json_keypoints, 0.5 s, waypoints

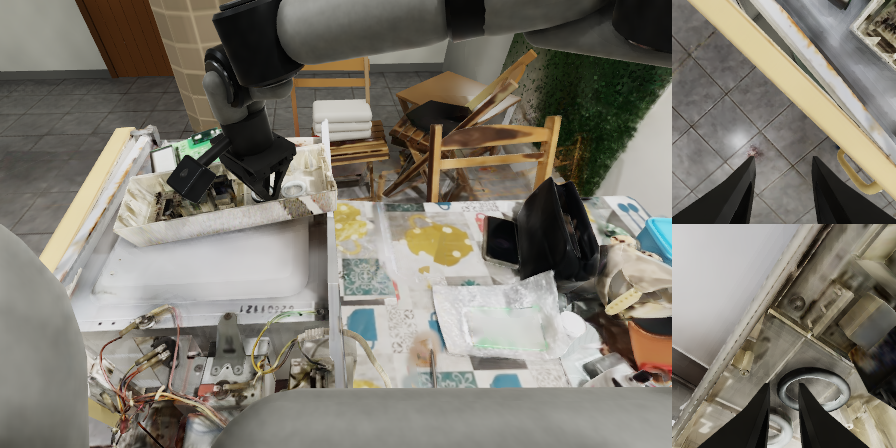R 436 155 327, 5 -8 -100, 69 73 -3, 18. L 415 483 430, 27 -21 -94, -62 -78 0, 36. Base. Camera 66 58 649, 69 -1 -72, -1 -100 1
{"right": {"points": [429.7, 164.8, 446.4, 422.6, 141.2, 327.4, 448.4, 168.5, 326.4]}, "left": {"points": [383.2, 507.7, 543.1, 397.8, 461.1, 430.0, 432.4, 504.7, 430.2]}, "base": [0.0, 0.0, 0.000]}

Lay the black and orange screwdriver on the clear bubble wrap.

{"right": {"points": [435.1, 159.8, 462.7, 423.9, 141.0, 343.1, 450.4, 168.8, 342.5]}, "left": {"points": [383.4, 507.7, 543.1, 397.9, 461.1, 429.9, 432.8, 505.1, 430.2]}}
